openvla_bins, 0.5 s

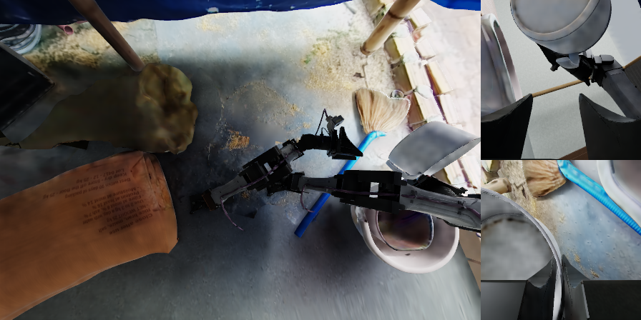R 610 42 545, 40 -49 77, -27 74 61, 6. L 427 -20 568, 93 13 -34, -31 -21 -93, 56. Camera 784, 6 -14 -99

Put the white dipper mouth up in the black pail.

139 213 105 51 147 171 0 128 129 128 128 127 127 163
